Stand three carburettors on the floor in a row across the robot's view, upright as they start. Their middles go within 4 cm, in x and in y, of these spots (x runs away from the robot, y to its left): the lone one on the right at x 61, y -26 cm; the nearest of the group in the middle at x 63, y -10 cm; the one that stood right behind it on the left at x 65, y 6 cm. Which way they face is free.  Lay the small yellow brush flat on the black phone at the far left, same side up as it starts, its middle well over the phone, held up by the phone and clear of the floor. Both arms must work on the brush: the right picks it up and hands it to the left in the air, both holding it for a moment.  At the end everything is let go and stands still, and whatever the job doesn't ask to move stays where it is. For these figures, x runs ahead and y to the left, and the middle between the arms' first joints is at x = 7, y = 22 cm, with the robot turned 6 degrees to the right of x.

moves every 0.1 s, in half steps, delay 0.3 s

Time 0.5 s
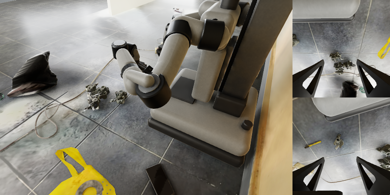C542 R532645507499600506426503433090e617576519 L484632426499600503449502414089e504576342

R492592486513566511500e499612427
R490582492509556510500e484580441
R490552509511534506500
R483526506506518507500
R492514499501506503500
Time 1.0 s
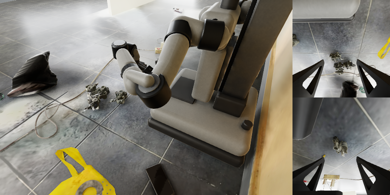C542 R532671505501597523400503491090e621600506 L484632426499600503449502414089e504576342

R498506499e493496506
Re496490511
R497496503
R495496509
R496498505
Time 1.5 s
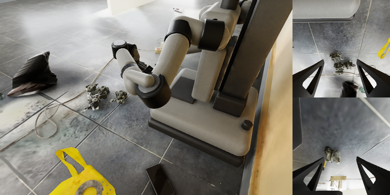C542 R531676506502597526400501503090e619606501 L484632426499600503449502414089e504576342

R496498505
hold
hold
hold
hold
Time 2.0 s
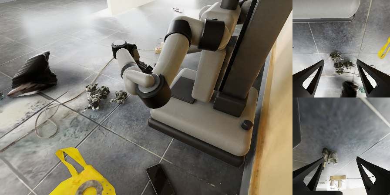C542 R530676507501596527400501503090e619605502 L484632426499600503449502414089e504576342

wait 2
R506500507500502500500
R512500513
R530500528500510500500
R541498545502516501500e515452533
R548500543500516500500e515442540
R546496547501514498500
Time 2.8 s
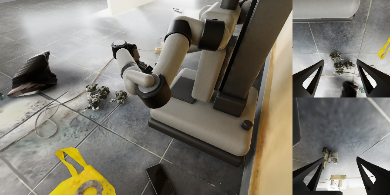C542 R531676508502596527400501503090e619604503 L484632426499600503449502414089e504576342

R528492538502510501500
R520496520
R511502498e500482511
R505500498e497490507
R497498497
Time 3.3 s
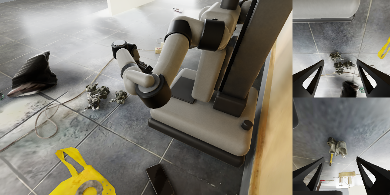C542 R541676521505596529401500517090e622593510 L484632426499600503449502414089e504576342

R497498497
R497498497
R497498497
hold
R499510504511502498500
R499522508523500496500
R504540508538500491500
R506548513551500489500
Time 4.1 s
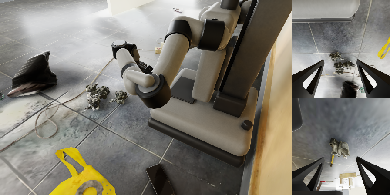C542 R542676521505595529401500517090e623593510 L484632426499600503449502414089e504576342

R503544503531502492500e479554460
R503538497508502496500e485524484
R501518509
R494510511
R495506502499500502460
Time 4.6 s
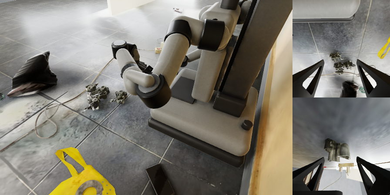C542 R543685523510583555401501516090e620605501 L484632426499600503449502414089e504576342

R499502502500500500460
R499500502500500500460
R499500502500500500460
R499500502500500500460
R499500502500500500460
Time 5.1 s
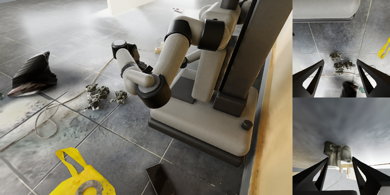C542 R543687524510582556401501516065e619606500 L484632426499600503449502414089e504576342

R499494502
R499486502
R501472503
R501456503
R500456504
R499462508
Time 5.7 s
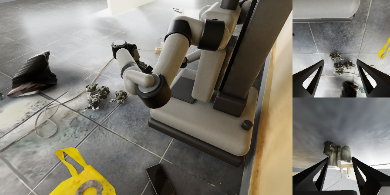C542 R543687524510583555401501516065e619605501 L484632426499600503449502414089e504576342

R499476508
R497484507e493488512
R498490506e494490511
R499492504
R503496503
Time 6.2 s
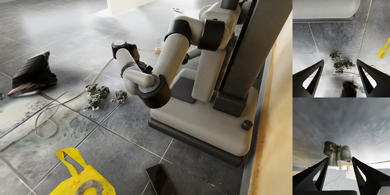C542 R543680524510583555401501516065e620602504 L484632426499600503449502414089e504576342

R504498501
hold
hold
hold
hold
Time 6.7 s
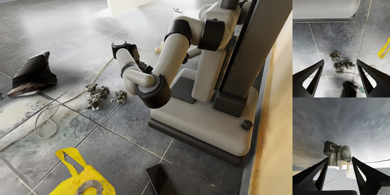C542 R543679524510583556401501516065e619601505 L484632426499600503449502414089e504576342

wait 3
R492500510
R486500520
R464498544
R447498563
R421490586504492506490
R409490594506484507490
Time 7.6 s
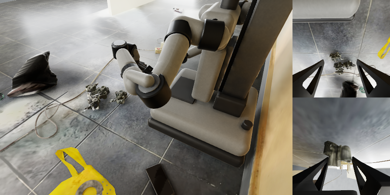C542 R542679527512583555402503517065e618600506 L484632426499600503449502414089e504576342

R410490599506472507490
R411490597507464505490
R412490598509460505490
R411490595509460505490
R412486593509460505490
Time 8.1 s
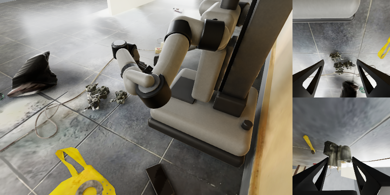C542 R526680548504581559400502504065e607601509 L484632426499600503449502414089e504576342

R412484593509464505490
R423492576506472507490
R432502556504480506490
R454518526500488504490
R466524505499494504490
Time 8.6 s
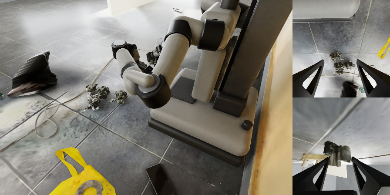C542 R510681572484577562404502473065e591599512 L484632426499600503449502414089e504576342

R478520496
R480512497
R485506499
R483500500
R488500498499498504526
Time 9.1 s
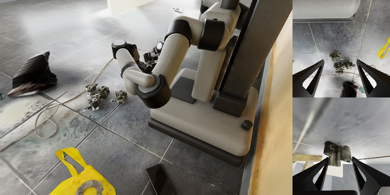C542 R504686578480576562406502467065e578599509 L484632426499600503449502414089e504576342

R491500497499498504526
R491500495499498504524
R494502493497498501506
R496506494
R496506494
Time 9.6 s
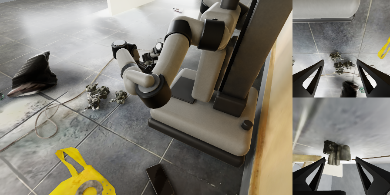C542 R503686579479576562406502466086e575599508 L484632426499600503449502414089e504576342

R496504492
R500506494
R503506497
R501504496
R500502496
